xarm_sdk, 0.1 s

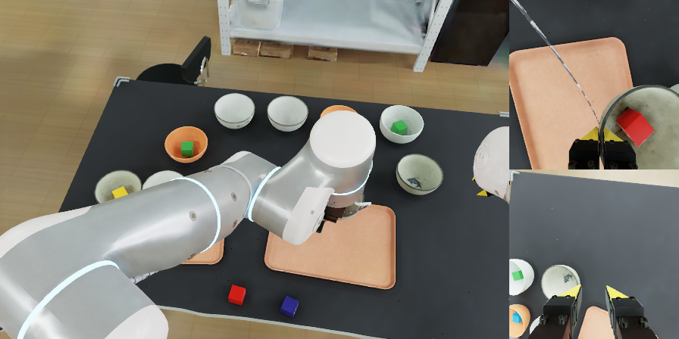R 648 -433 177, 25 6 -97, -93 -25 -26, 25. L 581 -131 91, 22 -5 -97, 94 -25 23, 7. Camera 89 -15 940, 57 7 -82, 13 -99 0
right.set_servo_cartesian([648.5, -432.8, 177.4, -165.2, -0.2, -74.9])
right.set_gripper_position(253)
left.set_servo_cartesian([581.0, -130.7, 90.9, 166.7, -0.4, 75.1])
left.set_gripper_position(67)

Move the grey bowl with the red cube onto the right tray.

right.set_servo_cartesian([648.6, -432.8, 177.6, -165.1, -0.3, -74.8])
right.set_gripper_position(249)
left.set_servo_cartesian([581.3, -132.6, 84.9, 166.7, -0.3, 75.2])
left.set_gripper_position(0)
